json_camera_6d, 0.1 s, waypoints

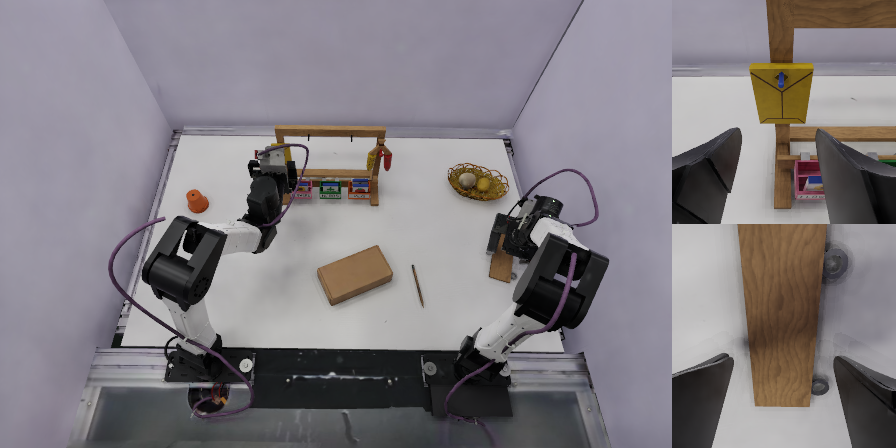R 471 82 1041, 12 16 98, 94 29 -16, 81. L -156 -156 1013, 1 -85 53, 100 2 0, 64. Camera 974, 1 -50 -87
{"right": {"position": [0.471, 0.082, 1.041], "rotation": [0.311, -0.943, 0.116, 0.942, 0.291, -0.165], "gripper": 0.081}, "left": {"position": [-0.156, -0.156, 1.013], "rotation": [0.013, -0.527, -0.850, 1.000, 0.019, 0.003], "gripper": 0.064}}

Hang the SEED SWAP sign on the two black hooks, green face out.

{"right": {"position": [0.467, 0.097, 1.049], "rotation": [0.309, -0.939, 0.152, 0.945, 0.286, -0.157], "gripper": 0.081}, "left": {"position": [-0.154, -0.144, 0.997], "rotation": [0.006, -0.518, -0.855, 1.000, 0.004, 0.005], "gripper": 0.065}}
